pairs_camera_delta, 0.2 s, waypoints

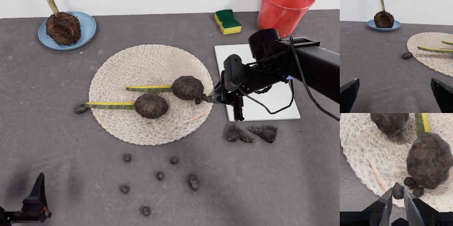R 113 -39 659, -65 31 70, 3 -90 43, 15. L -303 133 495, 2 -69 72, 100 -2 -5, 92. Camera 602, 0 -54 -84

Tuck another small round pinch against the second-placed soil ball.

R: position x=+6 y=-25 z=+19 rotation rx=+0.1 ry=-1.3 rz=-1.0 grip=-15 | L: position x=+0 y=+0 z=+0
